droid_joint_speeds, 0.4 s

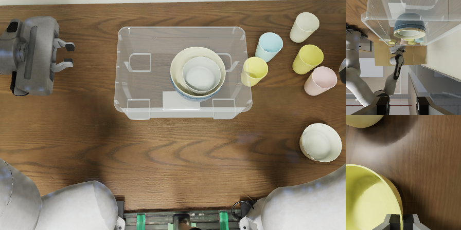R joints -15 30 -24 -136 3 154 -97, 338 -575 44, -23 -4 -97, 95 20 -23, 3. L joints 22 14 12 -136 -63 72 21, 390 281 273, 3 -100 0, 100 3 0, 29. Camera 30 38 891, 32 -1 -95, 0 -100 1

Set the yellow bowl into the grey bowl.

[0.11, -0.33, -0.12, -0.14, -0.24, -0.14, -0.03, 1.00, 0.00, 0.00, 0.00, 0.00, 0.00, 0.00, 0.00, 0.62]
